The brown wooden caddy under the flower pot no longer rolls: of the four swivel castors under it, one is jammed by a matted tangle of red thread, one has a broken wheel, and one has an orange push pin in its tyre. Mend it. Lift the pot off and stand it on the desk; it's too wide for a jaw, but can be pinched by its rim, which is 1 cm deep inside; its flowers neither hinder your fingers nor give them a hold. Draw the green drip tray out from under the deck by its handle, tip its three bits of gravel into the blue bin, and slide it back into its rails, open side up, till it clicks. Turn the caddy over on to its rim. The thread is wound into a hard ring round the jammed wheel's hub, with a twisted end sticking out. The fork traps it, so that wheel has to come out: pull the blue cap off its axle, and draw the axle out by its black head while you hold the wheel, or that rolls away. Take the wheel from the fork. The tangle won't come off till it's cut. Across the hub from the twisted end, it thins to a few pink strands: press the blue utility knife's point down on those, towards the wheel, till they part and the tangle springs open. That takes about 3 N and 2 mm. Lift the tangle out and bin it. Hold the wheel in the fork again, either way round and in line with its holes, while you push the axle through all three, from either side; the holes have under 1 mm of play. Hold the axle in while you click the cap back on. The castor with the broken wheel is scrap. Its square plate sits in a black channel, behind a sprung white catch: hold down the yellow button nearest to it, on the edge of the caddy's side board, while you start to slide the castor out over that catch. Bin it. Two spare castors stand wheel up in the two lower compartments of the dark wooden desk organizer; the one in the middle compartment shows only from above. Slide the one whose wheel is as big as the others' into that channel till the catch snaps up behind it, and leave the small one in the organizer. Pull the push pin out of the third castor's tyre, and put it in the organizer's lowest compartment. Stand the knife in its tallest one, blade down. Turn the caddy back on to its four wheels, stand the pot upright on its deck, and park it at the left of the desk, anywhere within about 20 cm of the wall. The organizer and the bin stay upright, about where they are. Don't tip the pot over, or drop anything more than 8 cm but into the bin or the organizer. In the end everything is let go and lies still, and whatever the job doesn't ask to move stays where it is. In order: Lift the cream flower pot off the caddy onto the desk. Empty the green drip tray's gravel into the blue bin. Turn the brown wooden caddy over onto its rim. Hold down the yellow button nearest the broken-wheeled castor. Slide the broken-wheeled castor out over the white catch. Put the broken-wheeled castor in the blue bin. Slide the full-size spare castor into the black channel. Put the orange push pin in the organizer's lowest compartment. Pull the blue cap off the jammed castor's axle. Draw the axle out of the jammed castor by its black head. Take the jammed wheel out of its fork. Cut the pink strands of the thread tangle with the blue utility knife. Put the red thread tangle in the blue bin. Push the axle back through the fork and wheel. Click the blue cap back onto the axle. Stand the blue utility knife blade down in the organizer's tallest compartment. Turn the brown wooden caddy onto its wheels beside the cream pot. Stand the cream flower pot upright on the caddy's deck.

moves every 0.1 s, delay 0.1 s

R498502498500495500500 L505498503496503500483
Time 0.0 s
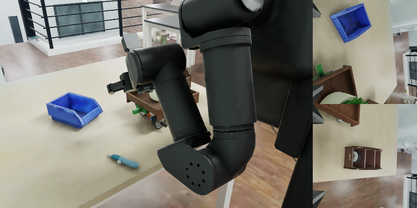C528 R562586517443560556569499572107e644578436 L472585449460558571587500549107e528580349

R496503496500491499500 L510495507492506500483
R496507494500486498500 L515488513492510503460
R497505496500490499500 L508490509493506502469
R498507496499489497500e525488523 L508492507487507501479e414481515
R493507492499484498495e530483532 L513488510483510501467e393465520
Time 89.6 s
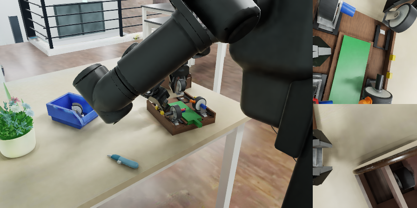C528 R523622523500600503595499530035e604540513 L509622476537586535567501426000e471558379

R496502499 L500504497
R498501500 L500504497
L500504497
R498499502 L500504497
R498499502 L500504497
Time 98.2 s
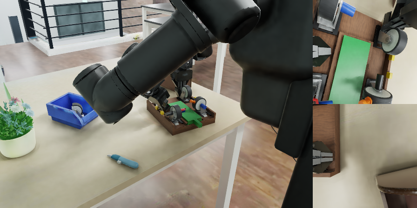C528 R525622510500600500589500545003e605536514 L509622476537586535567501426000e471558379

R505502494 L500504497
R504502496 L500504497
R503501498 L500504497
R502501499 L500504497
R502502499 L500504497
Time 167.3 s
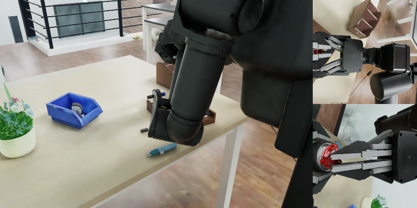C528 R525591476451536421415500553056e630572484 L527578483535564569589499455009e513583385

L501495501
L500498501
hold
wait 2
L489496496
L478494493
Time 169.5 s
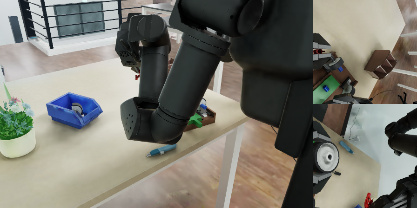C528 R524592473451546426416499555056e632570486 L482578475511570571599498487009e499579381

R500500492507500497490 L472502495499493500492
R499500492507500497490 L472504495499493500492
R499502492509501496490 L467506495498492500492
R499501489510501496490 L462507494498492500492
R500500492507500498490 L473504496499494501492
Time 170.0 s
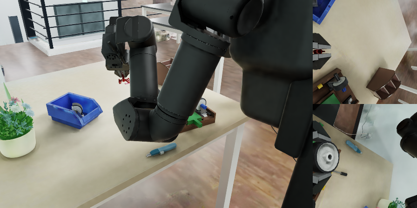C528 R524594469454562436418497557056e632569488 L465581472500572569600498502009e497578381

R500500491507500498490 L473504495499494501492
R499502492509501496490 L469506495499493500492
R499500488510500496490 L462508494498492500492
R499499492507500497490 L473505496499494500492
R498499491507500497490 L473505495499494500492
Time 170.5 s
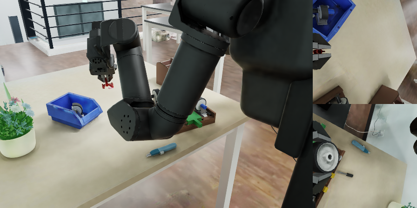C528 R524595466457572445418495557056e630568489 L452585469493574567599499512009e496577382

R498501491509501496490 L469507495499493500492
R498500487509500496490 L463508494498492500492
R499499490506499498490 L474504496499495500492
R499499490507500498490 L473504496499494500492e499498510
R499501492508501497490 L470506495499494500492e499498512
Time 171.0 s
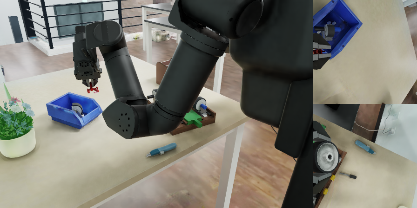C528 R523596462461581457419492558056e624567492 L438588467486576564598499522009e494576385

R498500488507499497490 L471506495499494500492
R499500492506500497490 L475504495499494500492
R499499494505500498490 L483502498500496500492
R499500491508500497490 L492500500
R498501489510500496490 L498499500
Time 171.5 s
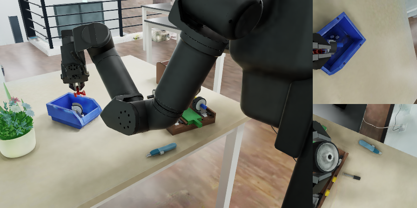C528 R523597459465588468420490559056e617565495 L427591465481577561595500530009e493575388

R498500486509499496490
R499500493506499498490
R499500494505499498490
R499500495506501498490
R498500493507500497490
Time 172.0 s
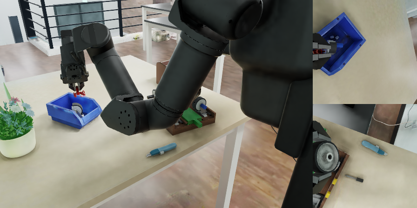C528 R523598455470593479420487558056e605561498 L426591465480577561595500531009e493575389

R499501494507500497490e476493499
R498501495507500497490e482504490
R501504494504500497490
R501504496
hold
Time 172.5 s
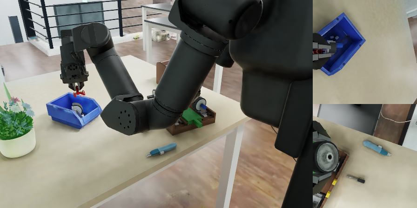C528 R522598453474596489419485557056e596560496 L426591465480577561595500531009e493575389

hold
hold
R500501500505479503490 L491503509499499500492
R500501500511459505490 L482505517498498499492
R502499501511456505490 L478506524497498499492
R501497502510461505490e518475527 L476507526497498499492
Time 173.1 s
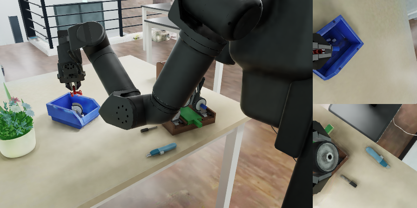C528 R522599452475596489405478524056e602560498 L421592469479578559594500533009e491572394

R499497505509468505490e509472525 L478507525497498499492
R499497505510467505490 L477507525497497499492
R500499504510464505490 L476507526497497499492
R500500506509470504490 L480506522498498498492e484476519
R499500506511466504490 L485513516e487483510
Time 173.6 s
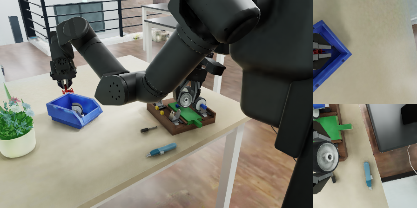C528 R523598452474596488416471454056e605546509 L409596482478581554593500537009e485563408

R499500503513456505490 L487521510498499500492
R498499505514452506490 L495529506
R498498506512457505490 L499527502
R498498506509472503490 L501521499
R497499504510469504490 L502512498e496502492
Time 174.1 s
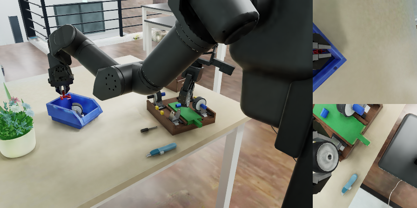C528 R523598452475596488467479408056e597533514 L405606485477582553592501538009e483559411

R499500501512457506490 L502505500e494500491
R498498503514452506490 L499502497
R498498503514452506490 L501503499
R495503499508472503490e481498492 L501502499499500500522
R493507496503492501490e490509493 L501502499499500500522
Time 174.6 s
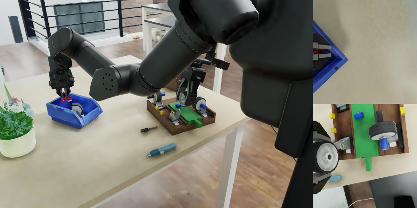C528 R522599453475596489543501410056e585524512 L405607485478582553592500538011e481559408

R494511494 L501502499500500500518
R496510495 L501502499500500500505e495500494
R497508496 L501502499e495499493
R497506497 L499503497
R497506497 L501503499
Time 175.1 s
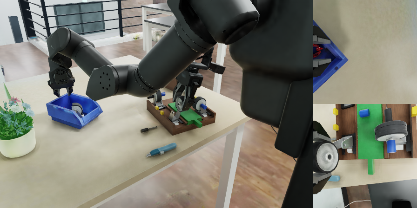C528 R520603451474596489543501410056e582527509 L405607485478582553592500539029e480559407

R498506497 L501502499
R498506497 L501502499
R498504498 L501502499
R499502499 L501503499
L501503499e496499496
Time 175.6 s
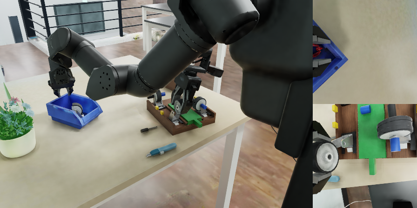C528 R518605450474596489543501410056e580528508 L405607485478582553592500539029e480559407

L501503499e496499496
L499502497
L500502499
L501502499
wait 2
L501502499
L501502499
L500502499
hold
L509493495
L517485491
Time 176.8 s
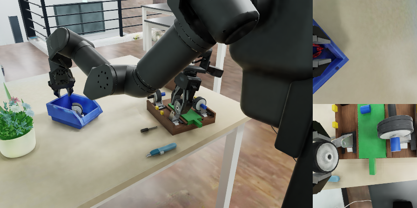C528 R518606450474596489543501410056e580528508 L407607484478582553592499539029e480560404

L524485485501502501500
L528490481502504501500
L526495481501505501500
L525498480502506501500
L527500478503506502500
